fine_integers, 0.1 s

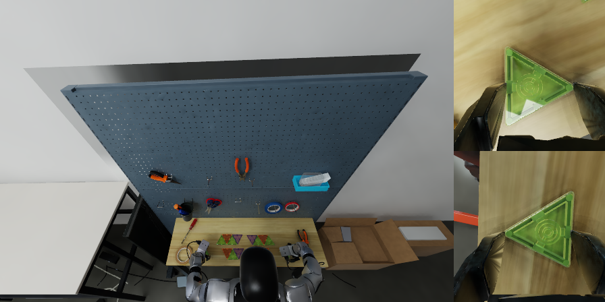R 218 -245 15, -5 26 -96, 99 16 -1, 59. L 212 268 13, 36 -16 -92, -39 -92 1, 59. Camera -51 79 1237, 69 5 -73, 3 -100 -4
21762,-24542,1483,-18968,-22231,-2508,5893,21218,26812,1341,29322,-5858,5957,5895

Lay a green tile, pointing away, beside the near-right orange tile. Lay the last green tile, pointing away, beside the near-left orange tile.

21768,-24567,1747,-18973,-22225,-2526,5180,21252,26882,1624,29325,-5839,5938,5274
